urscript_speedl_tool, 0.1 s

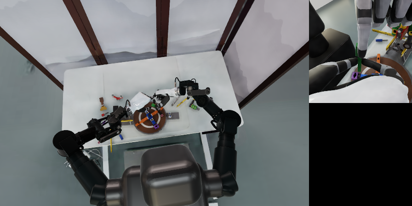R -14 1036 382, -56 42 -71, -69 24 69, 4, tips -28 138 180, -33 160 188, -34 130 137, -57 133 135, -75 133 133. L -27 1012 378, 65 76 -6, 57 -43 70, 34, tips 49 125 183, 55 174 190, 48 129 136, 70 130 131, 89 132 128. Camera 1244, -1 93 36, 100 2 0

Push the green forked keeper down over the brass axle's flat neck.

speedl(in_tool([0.000, 0.000, 0.000, 0.00, 0.00, 0.00]), a=5) # right
rq_move(255) # right
set_thumb([0.000, 0.000, 0.000]) # right
set_index([0.000, 0.000, 0.000]) # right
set_middle([0.000, 0.000, 0.000]) # right
set_ring([0.000, 0.000, 0.000]) # right
set_little([0.000, 0.000, 0.000]) # right
speedl(in_tool([0.008, 0.003, 0.007, -0.04, 0.03, -0.04]), a=5) # left
rq_move(194) # left
set_thumb([-0.008, 0.021, -0.008]) # left
set_index([-0.006, -0.036, -0.005]) # left
set_middle([0.000, 0.000, 0.000]) # left
set_ring([0.000, 0.000, 0.000]) # left
set_little([0.000, 0.000, 0.000]) # left
